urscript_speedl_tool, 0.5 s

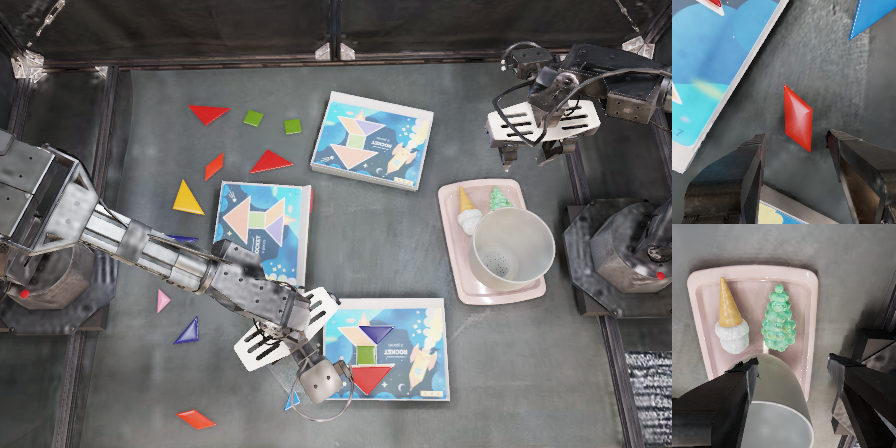R 294 774 414, 2 100 -2, 99 -2 12, 45. L -69 887 160, 0 100 0, -81 0 -59, 41. Camera 918, 0 93 37, 100 0 0

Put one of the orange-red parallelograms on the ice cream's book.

speedl(in_tool([0.000, 0.000, 0.000, 0.00, 0.00, 0.00]), a=5) # right
rq_move(68) # right
speedl(in_tool([0.000, -0.001, 0.001, 0.00, 0.00, 0.00]), a=5) # left
rq_move(83) # left
